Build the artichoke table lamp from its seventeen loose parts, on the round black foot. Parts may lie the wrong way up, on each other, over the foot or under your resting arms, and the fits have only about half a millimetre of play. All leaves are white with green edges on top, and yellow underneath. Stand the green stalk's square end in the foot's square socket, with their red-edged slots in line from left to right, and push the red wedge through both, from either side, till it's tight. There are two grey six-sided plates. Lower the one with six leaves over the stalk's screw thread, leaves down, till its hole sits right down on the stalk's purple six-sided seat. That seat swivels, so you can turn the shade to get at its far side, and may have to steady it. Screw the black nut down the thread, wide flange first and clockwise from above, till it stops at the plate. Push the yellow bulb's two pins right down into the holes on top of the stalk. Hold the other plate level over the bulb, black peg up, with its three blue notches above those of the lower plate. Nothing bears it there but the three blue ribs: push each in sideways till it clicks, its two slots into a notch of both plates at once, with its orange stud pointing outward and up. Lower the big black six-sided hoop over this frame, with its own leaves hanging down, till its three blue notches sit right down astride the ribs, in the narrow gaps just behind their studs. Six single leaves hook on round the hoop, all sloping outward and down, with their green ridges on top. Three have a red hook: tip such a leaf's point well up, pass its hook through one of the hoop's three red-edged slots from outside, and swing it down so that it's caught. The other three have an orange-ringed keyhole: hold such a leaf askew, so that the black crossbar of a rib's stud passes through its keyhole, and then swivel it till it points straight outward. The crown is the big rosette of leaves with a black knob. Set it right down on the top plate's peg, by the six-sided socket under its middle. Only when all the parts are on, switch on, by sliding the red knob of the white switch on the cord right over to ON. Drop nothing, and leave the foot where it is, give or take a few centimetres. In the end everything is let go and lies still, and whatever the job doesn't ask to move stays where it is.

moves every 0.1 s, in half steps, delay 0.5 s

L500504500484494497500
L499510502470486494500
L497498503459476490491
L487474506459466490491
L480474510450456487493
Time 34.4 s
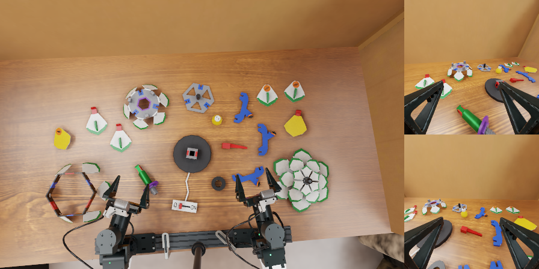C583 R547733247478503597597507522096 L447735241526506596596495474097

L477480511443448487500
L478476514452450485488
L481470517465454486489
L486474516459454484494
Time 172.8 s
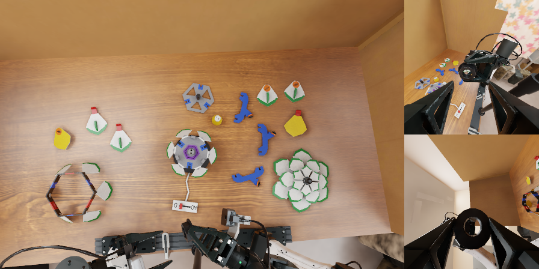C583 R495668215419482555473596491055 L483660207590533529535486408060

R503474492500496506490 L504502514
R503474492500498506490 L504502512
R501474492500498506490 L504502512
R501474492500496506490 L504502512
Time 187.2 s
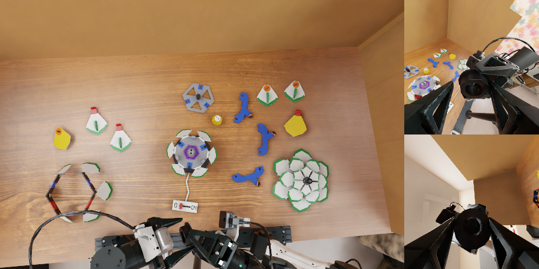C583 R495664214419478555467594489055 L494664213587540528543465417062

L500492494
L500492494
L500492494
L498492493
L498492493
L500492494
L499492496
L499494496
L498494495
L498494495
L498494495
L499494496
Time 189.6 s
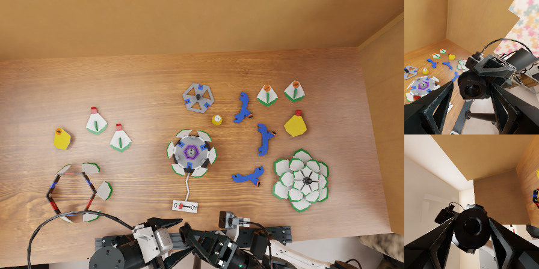C583 R495664214419478555467594489055 L494663213588539527542464417062

hold
L498498499500500500460
L498500499500500500460
L497498501503498499460
L497498503502498501460
L497500503502498501460
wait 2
L497498503
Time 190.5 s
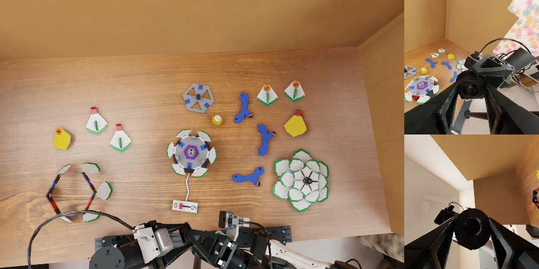C583 R495664214419478555467594489055 L494663212588540526541463417042

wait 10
R500500500500500500516
R498500499500500500516
R498500499500500500514
L503504499
R517504489 L504506499
R533508478 L504506499
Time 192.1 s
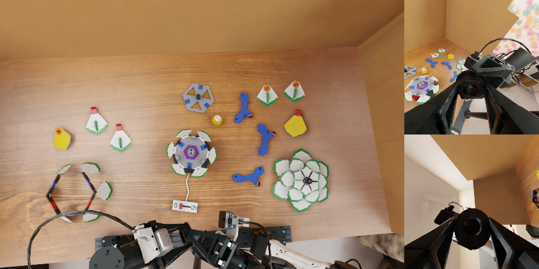C583 R495664214419478555467594489055 L494663212588540526541463417042

R558524467501500496500 L504506499
R574536464503502492500 L504506499
R566564506515502476500 L505494498
R552580550526502460500 L508482496497504501490
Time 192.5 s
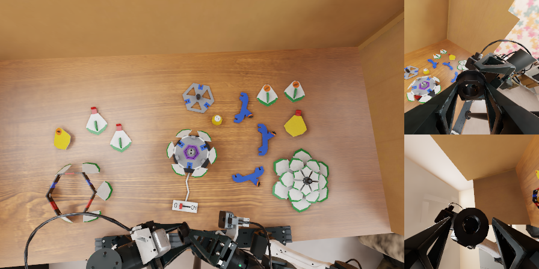C583 R495664214419478554467594489070 L494662213588539528543464417042

R523600567534492446500 L507478511487490502490
R496602543536464438500 L507484528478478503490
R481608529536450434500 L506530551463458504490
R481616536535448430500 L504568567450442504490
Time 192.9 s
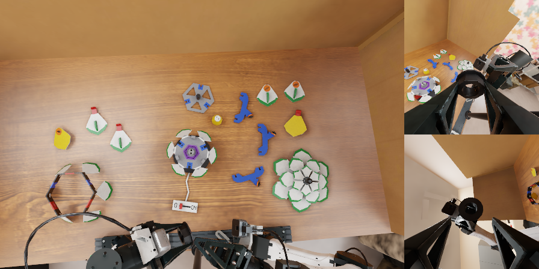C583 R505667209418478553469594490070 L493662213588539528543464417042

R484616541537450430494 L502598579441430505490
R494606542542454434494 L500614585436424507490
R504600550546462435500 L500616587436422507490
R512598562550468437500 L500618587436420507490
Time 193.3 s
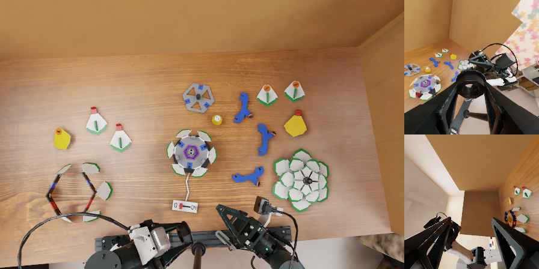C583 R517683228423494563497600507070 L494659215585542532550459424042

R517588572556474437500 L500620585437420506490
R522578577560476438500 L500620580437420506490
R526572583562480437500 L496622577437420506490
R530570591562482437500 L497624575436420507490
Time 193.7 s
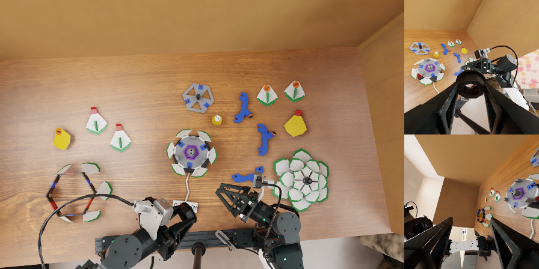C583 R518701238415515551526595517064 L494671225572554544570446453042

R534576598559486434500 L493620576439418506490
R536580604557488433500 L495610576441418505490
R538582604553490434500 L495596575446418502490
R540584605551490433500 L498592573448418503490
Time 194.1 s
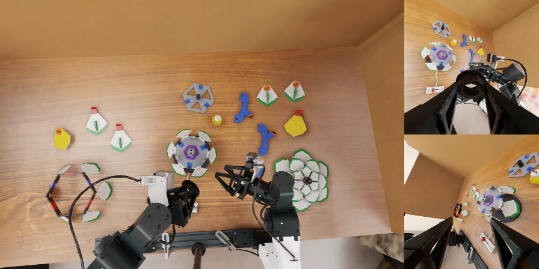C583 R521720251417534544550579535064 L495687237552571548581441500042

R537582602546492435500 L497592569448420503490
R532578598540492440500 L500592568450424504490
R518560582530494455500 L502578556457436502490
R499542570519494469500 L506568542464446500490
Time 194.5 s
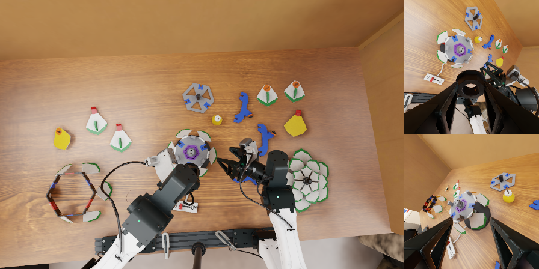C583 R525735265426547547567549556064 L495707249529589536575456549042

R486522552513496481500 L507552523475464500490
R480510544508498490500 L507542511481476500490
R483506532506498496500 L503534503485486499490
R484504528 L504530501487490500490
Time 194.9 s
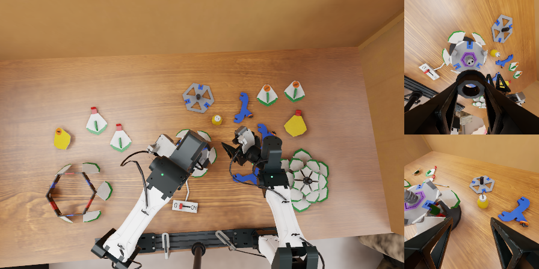C583 R531751282441558557574511566064 L493723263511598516548481586042

R485502524 L502528501487494500490
R484500522 L503530499489494502490
R484498522 L503528499489496502490
R484498522 L503526499489496502490
